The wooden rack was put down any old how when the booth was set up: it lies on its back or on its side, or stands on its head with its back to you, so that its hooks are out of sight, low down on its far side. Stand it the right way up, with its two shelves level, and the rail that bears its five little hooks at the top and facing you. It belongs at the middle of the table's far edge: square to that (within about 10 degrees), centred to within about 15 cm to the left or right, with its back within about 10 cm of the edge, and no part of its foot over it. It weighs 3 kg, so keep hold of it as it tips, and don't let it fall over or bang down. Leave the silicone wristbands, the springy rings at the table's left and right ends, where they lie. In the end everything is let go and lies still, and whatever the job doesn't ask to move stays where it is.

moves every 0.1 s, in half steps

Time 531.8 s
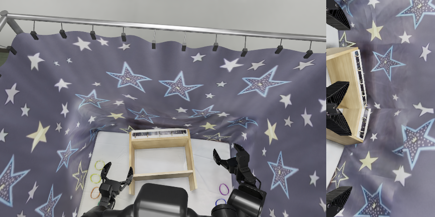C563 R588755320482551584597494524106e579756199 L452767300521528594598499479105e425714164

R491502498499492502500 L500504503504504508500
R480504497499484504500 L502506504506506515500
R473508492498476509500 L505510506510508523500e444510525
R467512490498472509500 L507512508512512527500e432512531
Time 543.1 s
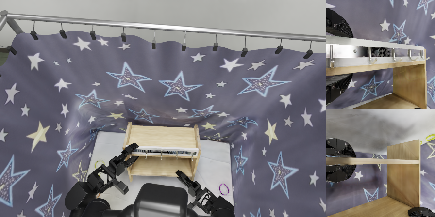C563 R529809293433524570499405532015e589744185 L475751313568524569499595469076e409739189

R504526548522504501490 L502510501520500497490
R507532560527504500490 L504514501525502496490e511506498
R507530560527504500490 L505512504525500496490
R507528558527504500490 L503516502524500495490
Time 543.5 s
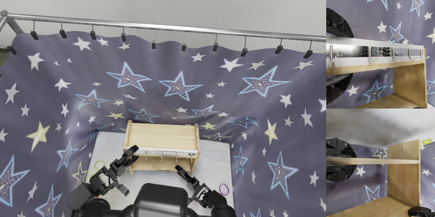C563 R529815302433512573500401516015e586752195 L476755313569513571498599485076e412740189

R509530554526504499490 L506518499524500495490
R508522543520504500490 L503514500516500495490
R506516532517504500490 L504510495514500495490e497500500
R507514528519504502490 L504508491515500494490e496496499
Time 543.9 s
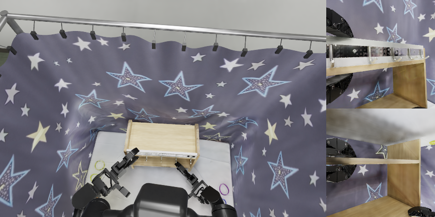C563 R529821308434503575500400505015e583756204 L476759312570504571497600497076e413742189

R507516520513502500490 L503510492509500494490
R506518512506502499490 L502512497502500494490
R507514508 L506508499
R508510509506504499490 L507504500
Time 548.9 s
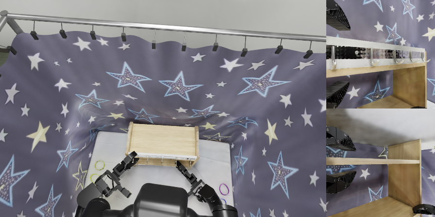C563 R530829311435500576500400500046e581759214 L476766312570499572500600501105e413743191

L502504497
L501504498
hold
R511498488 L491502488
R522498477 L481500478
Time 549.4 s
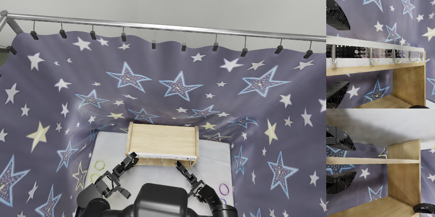C563 R531829309435500576500400500047e582759213 L475767311570499572500600500105e412741189

R538498459 L468498466
R543498450 L462496461
R529500464 L475500474
R524500471 L478500479
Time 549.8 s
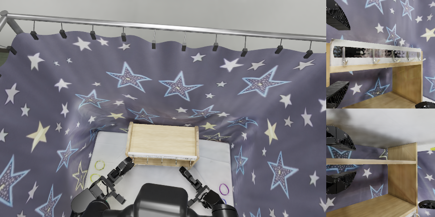C563 R538829302435500576499400500047e586757208 L469767305570500572500600500105e410736185

R526494472 L478496476
R530500467 L475500476
R524500475 L480498480
R514498485 L487498488
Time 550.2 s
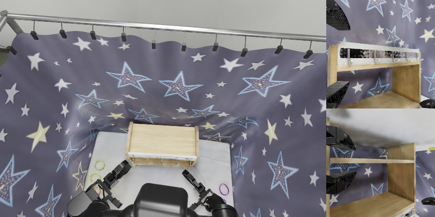C563 R542828296435500576499400500047e588755205 L465766301570500572500600500105e409732182

R511498488 L490498490
R511498488 L492498491
R514498488 L492498491
R513498490 L492498491
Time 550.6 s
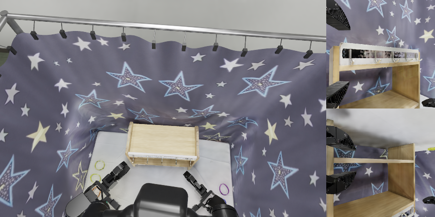C563 R544828294435500576499400500047e589754204 L464766299569500572500600500105e409731181

R510500490 L492500491
R509498492 L493500492
R509500492 L493500492
R508500493 L494500495
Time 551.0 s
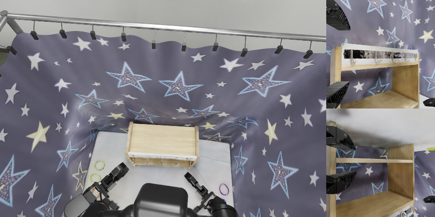C563 R546828293435500576500400500047e590753203 L462766297570499572500600500105e408729180

R505500496 L495500496
R504500498
hold
hold
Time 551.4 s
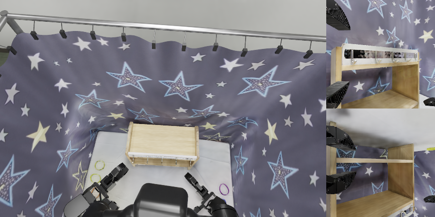C563 R546828292435500576500400500047e590753203 L462766297570500572500600500105e408729180

hold
hold
hold
hold
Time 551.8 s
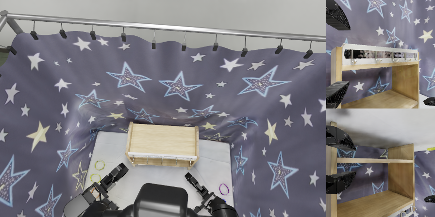C563 R546828292435500576500400500047e590753203 L462766297570500572500600500105e408729180

hold
hold
hold
hold
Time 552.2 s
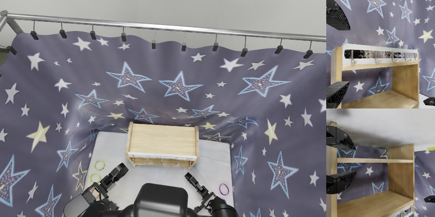C563 R546828292435500576500400500047e590753203 L462766297570500572500600500105e408729180

hold
hold
hold
hold
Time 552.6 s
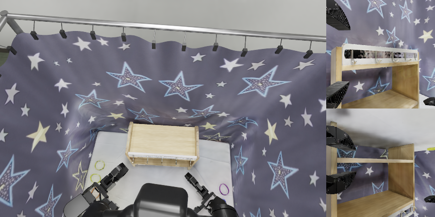C563 R546828292435500576500400500047e590753203 L462766297570500572500600500105e408729180

done
